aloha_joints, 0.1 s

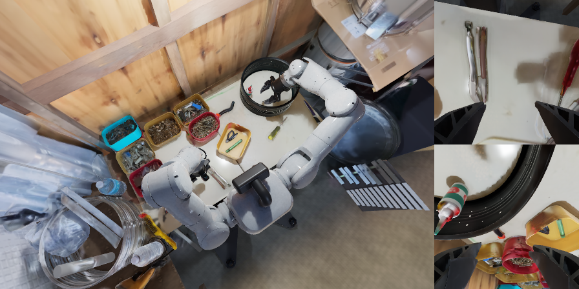R joints -116 33 81 -82 -106 8 -61, 414 -391 212, 21 49 -85, -92 39 0, 62. L joints 119 84 -108 -131 -26 -21 -22, 235 121 134, -13 -2 -99, -18 98 0, 56. Camera 27 151 1258, 26 -16 -95, -53 -85 0
[2.080, 1.465, -1.881, -2.290, -0.451, -0.366, -0.387, 0.71, -2.033, 0.575, 1.419, -1.437, -1.851, 0.141, -1.071, 0.78]

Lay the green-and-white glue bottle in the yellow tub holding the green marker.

[2.080, 1.465, -1.881, -2.290, -0.451, -0.366, -0.387, 0.71, -2.159, 0.513, 1.490, -1.268, -1.789, 0.193, -1.128, 0.78]
